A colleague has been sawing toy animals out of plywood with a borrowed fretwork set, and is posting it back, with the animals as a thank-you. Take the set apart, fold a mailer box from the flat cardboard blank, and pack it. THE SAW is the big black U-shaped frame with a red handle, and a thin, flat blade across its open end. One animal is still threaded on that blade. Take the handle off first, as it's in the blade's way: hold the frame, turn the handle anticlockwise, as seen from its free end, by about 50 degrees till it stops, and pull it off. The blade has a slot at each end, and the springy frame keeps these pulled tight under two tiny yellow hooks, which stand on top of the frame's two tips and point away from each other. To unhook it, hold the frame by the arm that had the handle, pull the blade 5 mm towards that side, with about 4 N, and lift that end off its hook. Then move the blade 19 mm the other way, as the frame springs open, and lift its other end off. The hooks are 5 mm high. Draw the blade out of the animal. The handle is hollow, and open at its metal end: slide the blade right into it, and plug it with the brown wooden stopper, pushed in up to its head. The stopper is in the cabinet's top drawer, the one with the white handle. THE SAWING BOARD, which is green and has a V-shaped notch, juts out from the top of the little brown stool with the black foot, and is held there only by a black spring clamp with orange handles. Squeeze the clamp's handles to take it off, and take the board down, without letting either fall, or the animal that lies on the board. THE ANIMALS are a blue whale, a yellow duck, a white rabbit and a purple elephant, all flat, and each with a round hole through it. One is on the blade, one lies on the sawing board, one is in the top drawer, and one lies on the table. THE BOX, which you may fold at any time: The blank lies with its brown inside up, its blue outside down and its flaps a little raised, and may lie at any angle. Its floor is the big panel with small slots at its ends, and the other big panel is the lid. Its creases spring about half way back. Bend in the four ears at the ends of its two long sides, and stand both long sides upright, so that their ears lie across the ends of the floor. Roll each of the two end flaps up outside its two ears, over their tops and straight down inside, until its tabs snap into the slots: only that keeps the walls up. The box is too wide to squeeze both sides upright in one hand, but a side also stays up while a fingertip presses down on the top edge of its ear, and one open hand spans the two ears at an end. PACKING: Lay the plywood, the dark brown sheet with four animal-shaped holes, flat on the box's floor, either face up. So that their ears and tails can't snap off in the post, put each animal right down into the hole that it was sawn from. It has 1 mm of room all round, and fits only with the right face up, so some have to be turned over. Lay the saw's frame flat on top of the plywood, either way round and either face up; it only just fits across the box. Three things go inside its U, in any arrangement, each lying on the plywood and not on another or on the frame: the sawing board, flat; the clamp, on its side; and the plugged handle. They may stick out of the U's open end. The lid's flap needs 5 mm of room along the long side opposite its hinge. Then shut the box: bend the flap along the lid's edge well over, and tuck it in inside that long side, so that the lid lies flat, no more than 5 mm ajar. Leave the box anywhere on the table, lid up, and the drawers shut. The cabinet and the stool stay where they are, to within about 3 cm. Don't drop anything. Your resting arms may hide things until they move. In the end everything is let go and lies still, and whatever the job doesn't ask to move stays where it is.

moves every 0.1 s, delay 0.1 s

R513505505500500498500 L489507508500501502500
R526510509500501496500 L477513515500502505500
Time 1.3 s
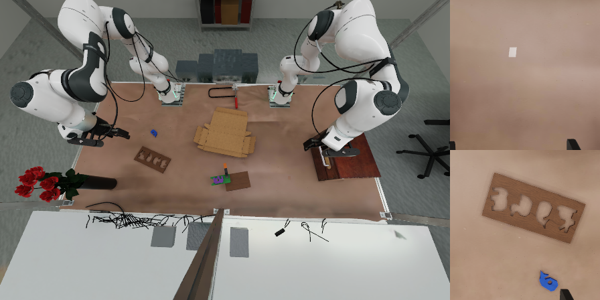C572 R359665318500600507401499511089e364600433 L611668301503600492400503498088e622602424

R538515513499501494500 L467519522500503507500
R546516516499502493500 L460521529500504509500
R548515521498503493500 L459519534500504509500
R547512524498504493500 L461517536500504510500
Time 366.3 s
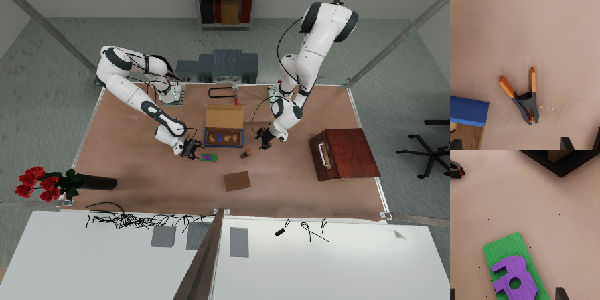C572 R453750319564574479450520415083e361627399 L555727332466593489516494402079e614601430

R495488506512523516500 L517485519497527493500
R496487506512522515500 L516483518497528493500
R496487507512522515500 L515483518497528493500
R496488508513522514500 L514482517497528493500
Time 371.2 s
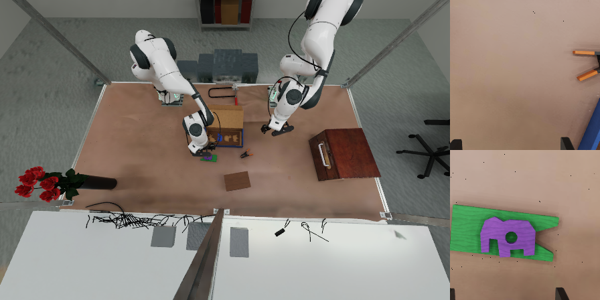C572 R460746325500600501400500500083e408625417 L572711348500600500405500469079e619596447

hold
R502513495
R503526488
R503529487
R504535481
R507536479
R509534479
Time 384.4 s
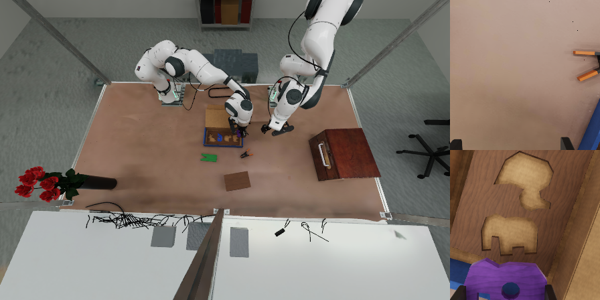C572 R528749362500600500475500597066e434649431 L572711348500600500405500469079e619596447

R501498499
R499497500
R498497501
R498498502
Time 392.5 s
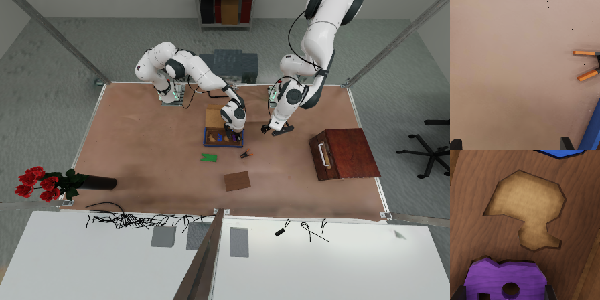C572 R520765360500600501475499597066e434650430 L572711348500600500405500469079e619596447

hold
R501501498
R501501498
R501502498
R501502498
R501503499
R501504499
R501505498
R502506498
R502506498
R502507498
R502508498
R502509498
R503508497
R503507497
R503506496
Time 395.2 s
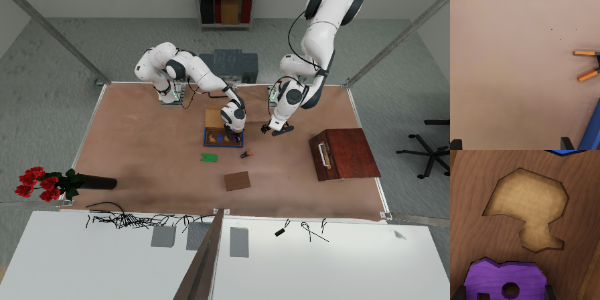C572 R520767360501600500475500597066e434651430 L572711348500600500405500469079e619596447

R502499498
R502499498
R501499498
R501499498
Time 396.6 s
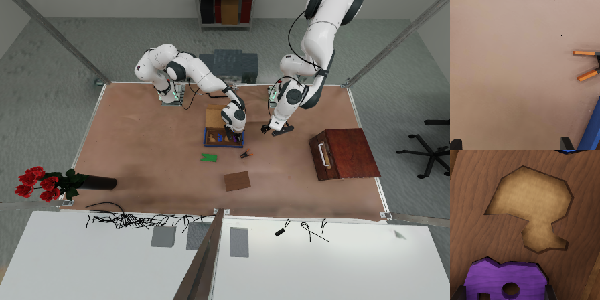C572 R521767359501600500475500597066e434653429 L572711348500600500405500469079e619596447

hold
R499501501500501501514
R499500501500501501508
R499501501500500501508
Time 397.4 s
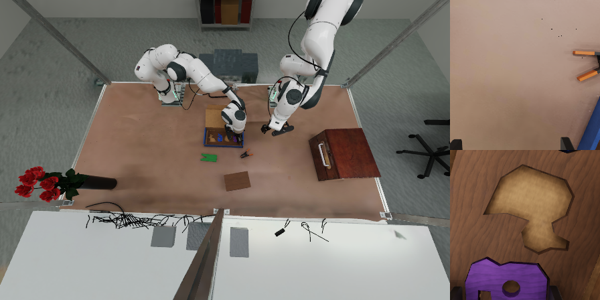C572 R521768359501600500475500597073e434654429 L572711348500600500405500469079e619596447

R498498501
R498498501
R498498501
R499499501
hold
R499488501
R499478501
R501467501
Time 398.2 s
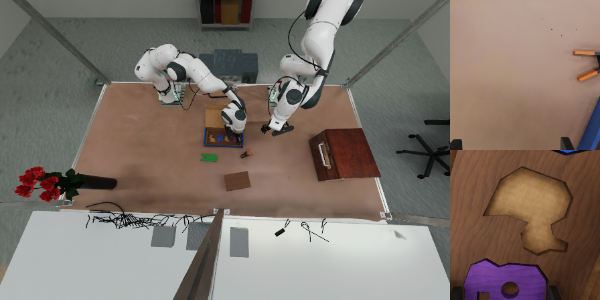C572 R521768359500600500475500597073e434654429 L572711348500600500405500469079e619596447

R503458501
R510451505
R517447508
R514460508
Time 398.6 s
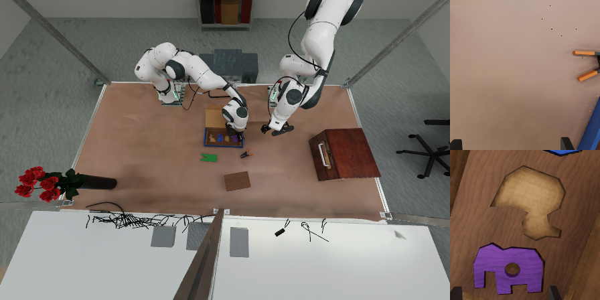C572 R524757360500600501474499597073e434651429 L572711348500600500405500469079e619596447

R510474505
R503488502
R499495500
R498496499
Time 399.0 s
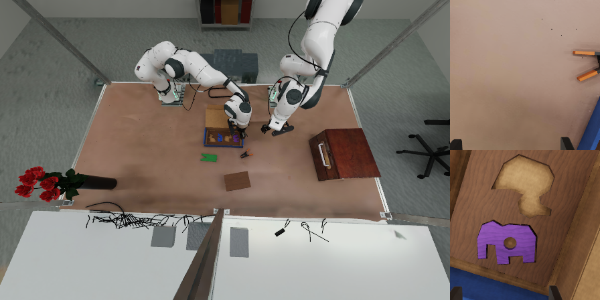C572 R527751361500600501474499597073e433649430 L572711348500600500405500469079e619596447

R499496499
R499496499
R499496500
R500496501
R500497502
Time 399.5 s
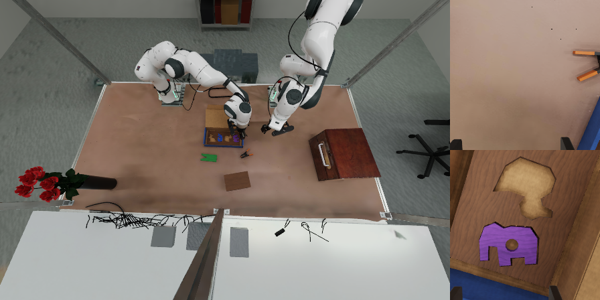C572 R526751360500600500475500597073e433649430 L572711348500600500405500469079e619596447

R500497502
R499498502
R498499501
R498500501
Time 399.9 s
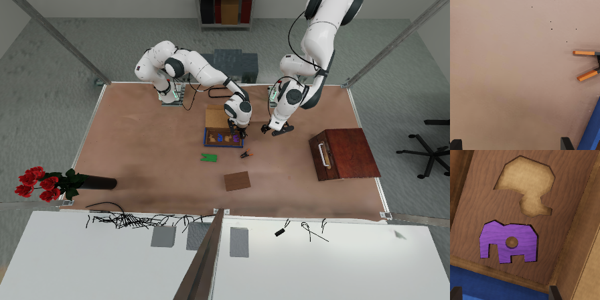C572 R527750361500600500475500597073e433649430 L572711348500600500405500469079e619596447

hold
hold
hold
hold
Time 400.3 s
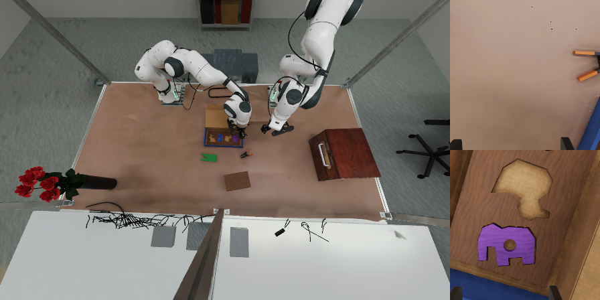C572 R526750361500600500475500597073e433648431 L572711348500600500405500469079e619596447

hold
hold
hold
hold
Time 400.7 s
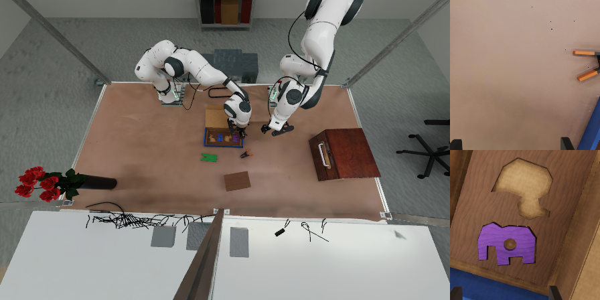C572 R526750361500600500475500597073e433648431 L572711348500600500405500469079e619596447

R497486500
R492471500500499500500
R489461500
R475460501500494501500
R463464504501489501500
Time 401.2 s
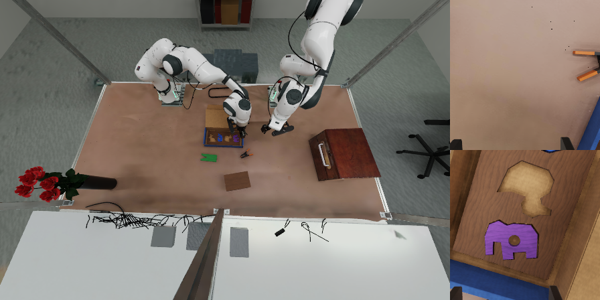C572 R525742360502600499475502597073e431642432 L572711348500600500405500469079e619596447

R457473506502487502500
R452480506501485501500 L492501512502505499460
R450484505501484501500 L484502523503510498460
R449487505500483501500 L477503532504514497460
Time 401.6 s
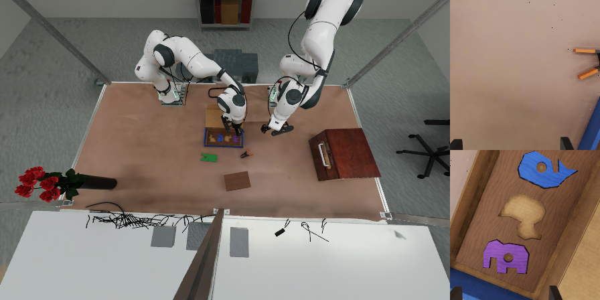C572 R514735360501600500463500593073e424630434 L571711350501600502404502472063e619596447

R448487505500482500500 L472503538505516497471
R448486505500482500500 L472503540505517496486
R448485504501482500500 L474503540505517496500
R448484503501482500500 L476503539504517496500
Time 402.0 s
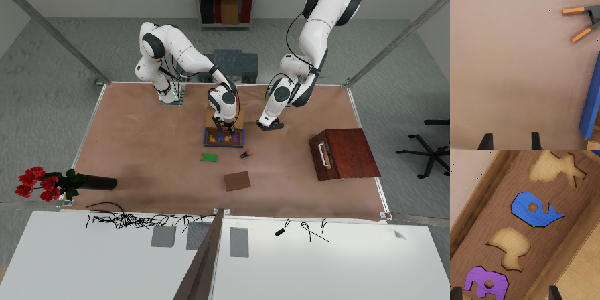C572 R499732361499600500448500585073e416620436 L562713362506600507401506488034e617596448

R449483502500481499500 L477502538504517496500
R450483501500481499500 L478502537504517496500
R451483502500481499500 L478503537504517496500
R451482502500482499500 L477503537504518496500
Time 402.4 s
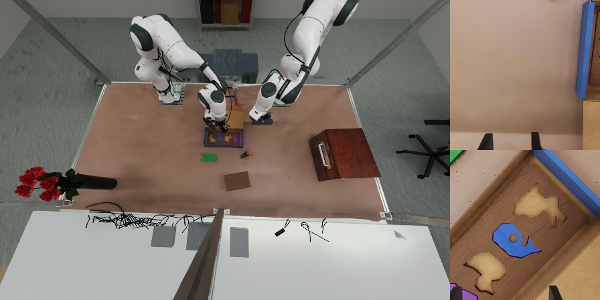C572 R486729362499600500435499576073e408612438 L555714372510599511401510503034e616596450

R452482501500482498500 L476503536504517496500
R452481500500482498500 L476504535505518496500
R452481499500482498500 L475505534505518496500
R452481499499482499500 L475506533505517496500
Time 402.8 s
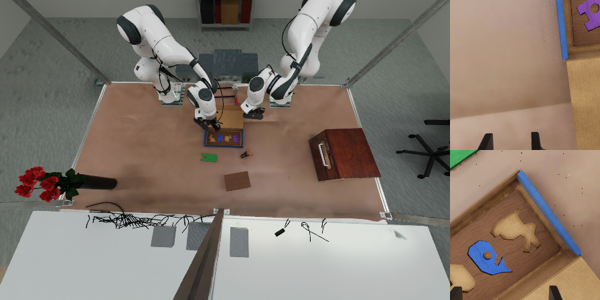C572 R470725363499600501421498562073e396605440 L547714386516598514404513524034e614596450

R453480498499482499500 L474506533505517495500
R453480498499482498500 L474506533505518495500
R454480498499482498500 L474506532505518495500
R452480497499482498500 L474506531504518495500
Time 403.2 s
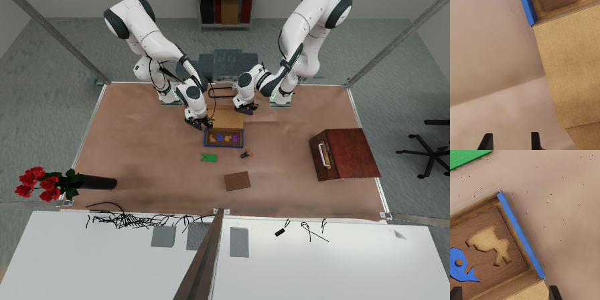C572 R458722364499600502413498549073e387600443 L540715396521596517409514538034e611597449

R452479497499482498500 L475506530504518495500
R453479497499483498500 L475506530504518495500
R452479497499483499500 L475507530504518495500
R452478497499482499500 L474507530504518495500
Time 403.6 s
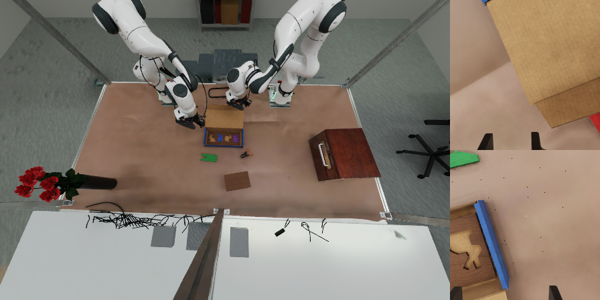C572 R442718364500600502405499531073e375597447 L532717409529594518418514556034e606599445

R452478497499482499500 L474507530504518495500
R451478498499482499500 L473507530504519495500
R450477498499483499500 L473507531504519495500
R450477499499483499500 L472507530504518495500
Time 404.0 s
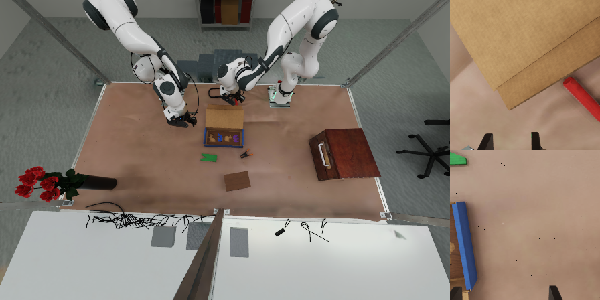C572 R430715364500600501401500516073e366595451 L525718419535592518428514568034e601601442

R450476499500483499500 L472508531504518495500
R450475499500483500500 L471509531504518495500
R450475498499483500500 L471510530504518495500
R450476497499483500500 L471513530504518495500
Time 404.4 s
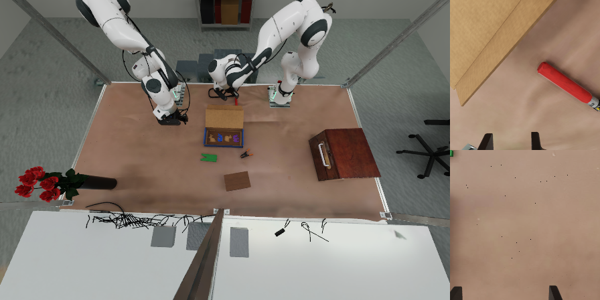C572 R414711364499600501400499496073e356595457 L517719431542589516443513581034e593605437

R449476497499483499500 L471516531504518496500
R449476498499483499500 L471518531504518496500
R463479497499488499500 L471521531504518496500
R478483497499493499500 L470523531504518495500
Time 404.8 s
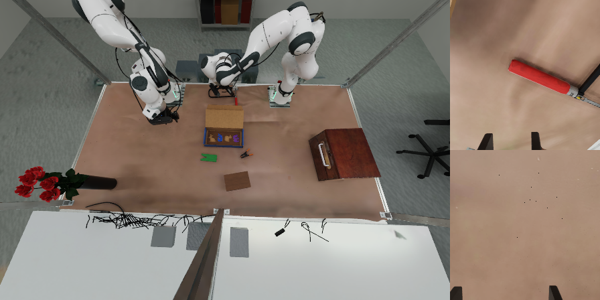C572 R402707365500600501402500482073e349596462 L510722440547587513456510589034e584611433

R490486497499496500500 L470524531504518495500
R494489496 L469526532504518496500
R494490494 L469527532504518496500
R495490494 L471526530504517496500
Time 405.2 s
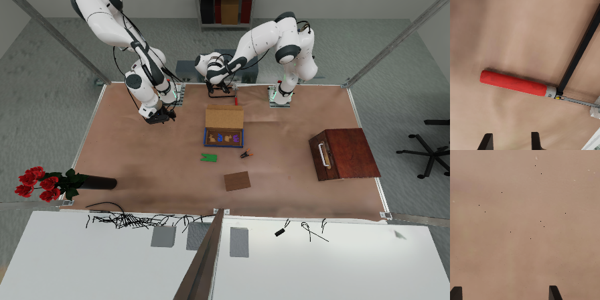C572 R399706365501600501403501478073e346596464 L503728451553584509473506596034e573620432

R496489494 L477521522502513497500
R496490494 L479518518502511498500
R497493496 L482516513501510498500
R498496498 L483513511500509499500
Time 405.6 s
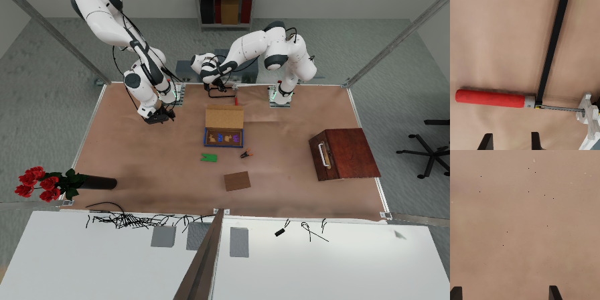C572 R398704364500600500403500477073e346596465 L497734460557582507486502599034e563630434

L485512510500508499500
L487511509499508499500
L489511507499507500500
L490510505498506500500
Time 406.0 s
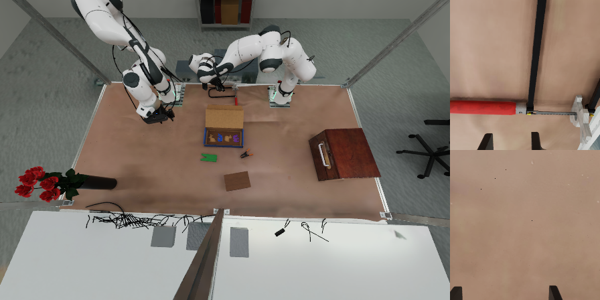C572 R398703364500600500403500477073e346596465 L494736463558581506491499600034e559635435

L491510504498506500500
L491509504498506500500
L491510504498506500500
L493509502498505500500
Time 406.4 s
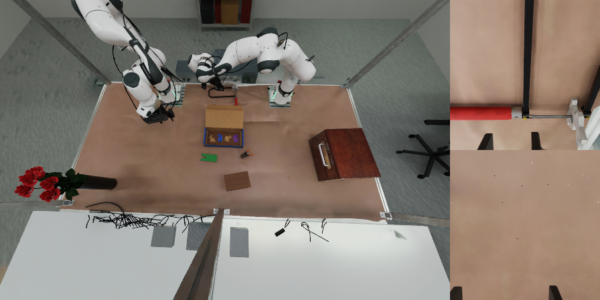C572 R398703364500600500403500477073e346596465 L492737465559581505494498600034e557638437

L494508500497504500500
L496506498497504500500
L496505497497504500500
L497505497497503501500
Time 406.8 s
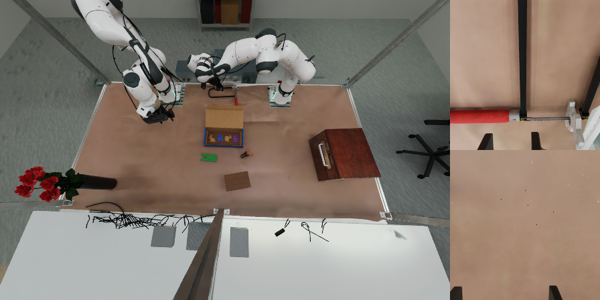C572 R398703364500600500403500477073e346596465 L492738466560580505495497600034e556640438

L497505498496503501500
L497505499497503501500
L498504501
L498502501
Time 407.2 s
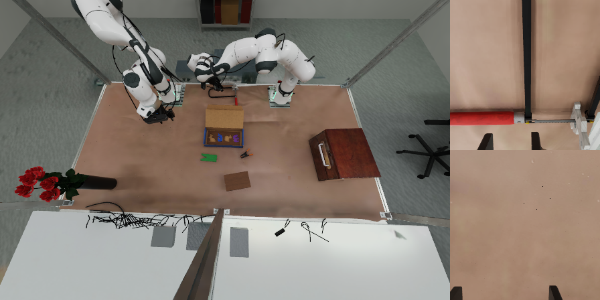C572 R398703364500600500403500477073e346596465 L491739465559580501498500600034e556640439

hold
hold
L500500498
hold
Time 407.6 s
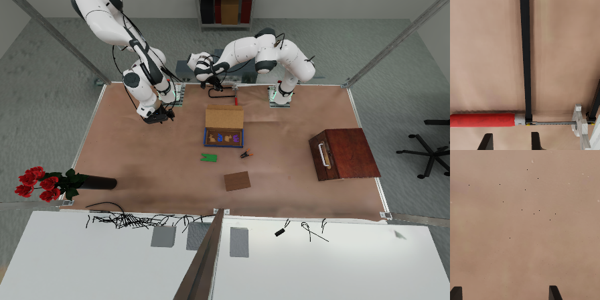C572 R398703364500600500403500477073e346596465 L491739465559581500499501600034e555640440

hold
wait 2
L506514503
L511528506
L514530506
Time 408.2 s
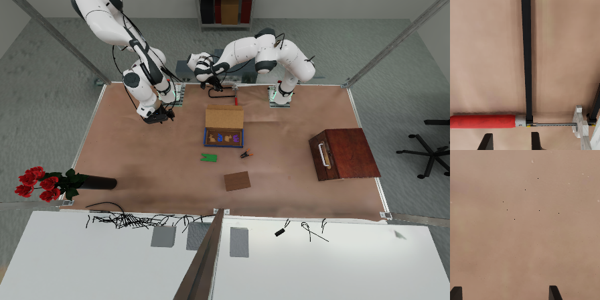C572 R398703364500600500403500477073e346596465 L490740466559581501499500600034e555641439

L519538507500499499500
L521539507
L519534505
L519530504498498500500
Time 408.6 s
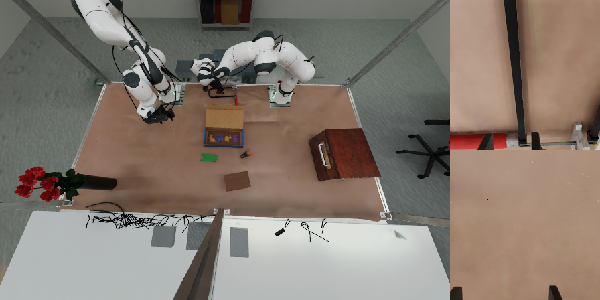C572 R398703364500600500403500477073e346596465 L494751468559581502499498600034e554643438

L517525503497497500500
L516521502497497500500
L513514501497497500500
L512512500497497500500
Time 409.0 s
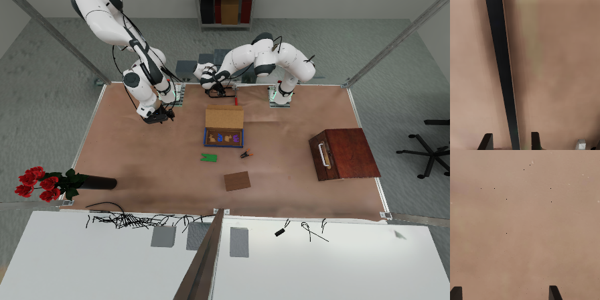C572 R398703364500600500403500477073e346596465 L497759469559580503499497600034e554644437

L511511500497497500500
L511510499497498500500
L509508499497498500500
L509508500497498500500
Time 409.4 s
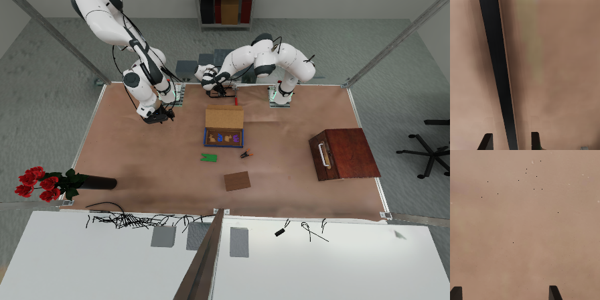C572 R398703364500600500403500477073e346596465 L499762470560580503499497600034e554645437

L509508500497497501500
L510509500497497501500
L510509499497497500500
L511508499497498500500
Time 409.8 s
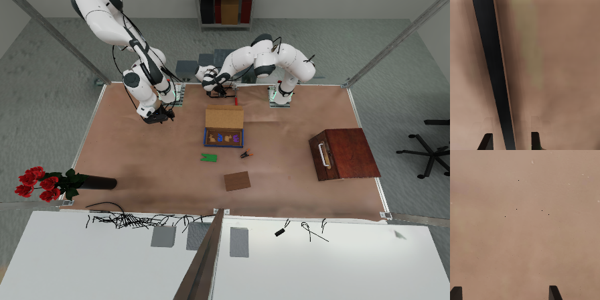C572 R398703364500600500403500477073e346596465 L499764470559581503499497600034e554645437

L509505499497498500500
L508504500497498500500
L507502499497497500500
L506501499497497500500
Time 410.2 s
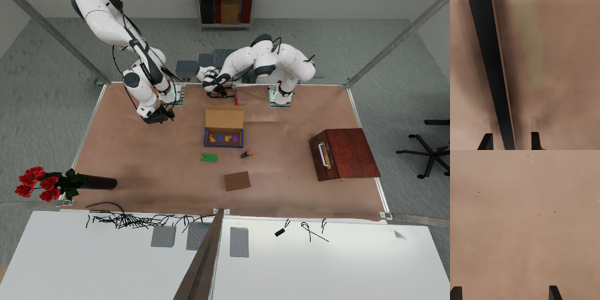C572 R398703364500600500403500477073e346596465 L500765470559580503499497600034e554646436

L506501499497497500500
L506501499497497500500
L506501500497498500500
L505500500
L503498500
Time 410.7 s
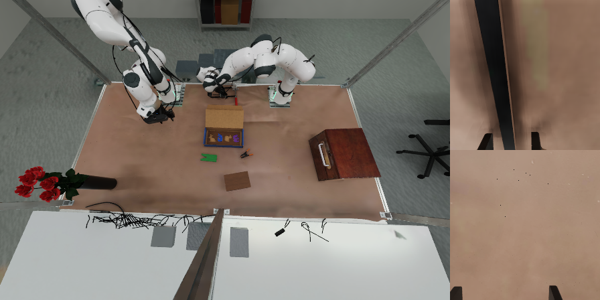C572 R398703364500600500403500477073e346596465 L501766470559580502497499600034e554646436

L501497499
L500496499
L500496499
L500497499
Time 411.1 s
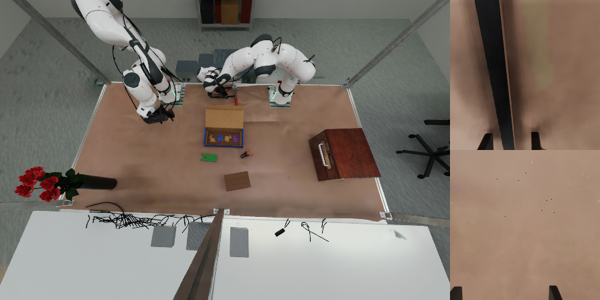C572 R398703364500600500403500477073e346596465 L501766470559580502497500600034e554645436

L501498500
hold
hold
hold
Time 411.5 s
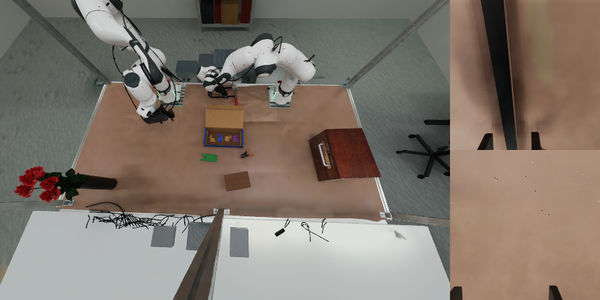C572 R398703364500600500403500477073e346596465 L502765469559581501497501600034e554644436

hold
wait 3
L499502501
L499502501501500500465
L499502501501500500465
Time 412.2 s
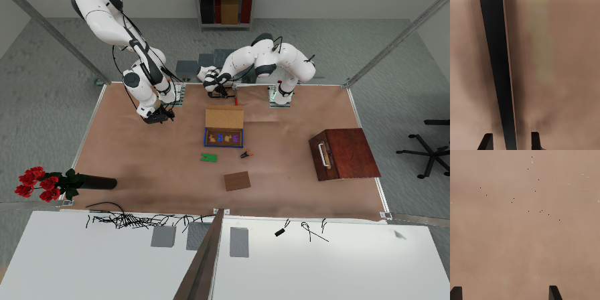C572 R398703364500600500403500477073e346596465 L502765469559581501497501600034e554644436

L499502501501500500466
L500501501501500500481
L500501501501500500491
L500501501501500500491
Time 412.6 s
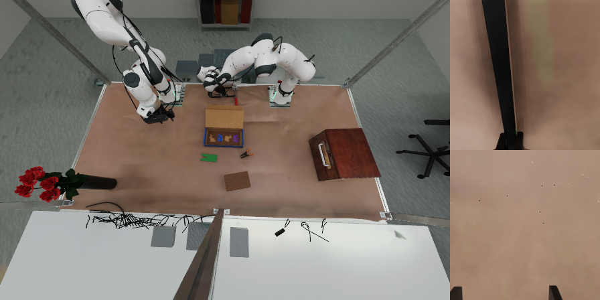C572 R398703364500600500403500477073e346596465 L502765469559581502497500600009e554644436

L500501501500500500491
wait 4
L500491501
L500481501
L500471500
L500463498
L502466496
L504472496
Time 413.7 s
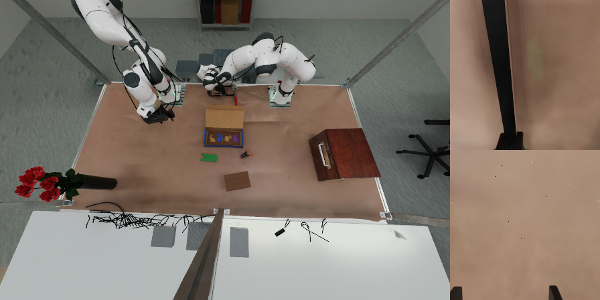C572 R398703364500600500403500477073e346596465 L500761470558582502497500600009e555643436

L505479497
L507485499
L508487499
L507488499
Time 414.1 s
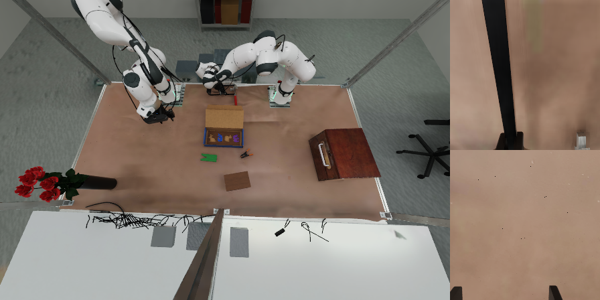C572 R398703364500600500403500477073e346596465 L500759470558582501498500600009e556641436

L506488500
L503490499
L502494499
L501497499
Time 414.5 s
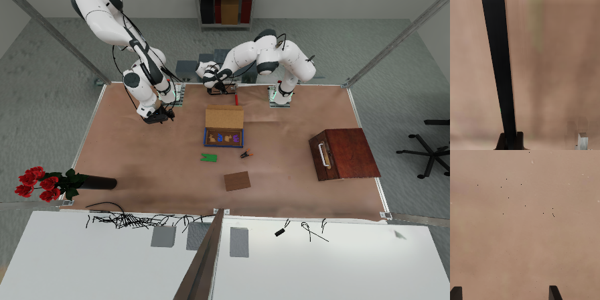C572 R398704364500600500403500477073e346596465 L501756470559581502497500600009e557639436

hold
L500503499
L499504499
L498503500
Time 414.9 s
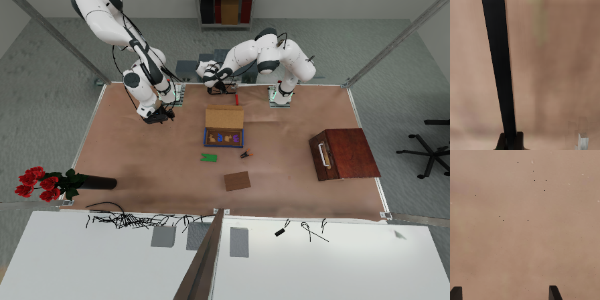C572 R398704364500600500403500477073e346596465 L502755469559581501497501600009e557638436

L498502501
L497502502
L497502502
L497502502
L497502502
L497502502
L498502502
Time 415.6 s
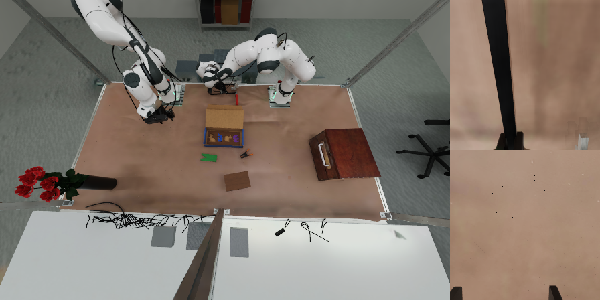C572 R398704364500600500403500477073e346596465 L502755469559581501497501600009e557638436

L498501501
L498501500
L498501500
L498501500
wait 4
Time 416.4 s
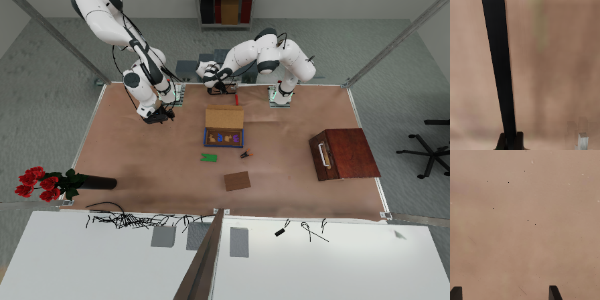C572 R398704364500600500403500477073e346596465 L502756469559581501497500600009e557638437

hold
hold
hold
hold
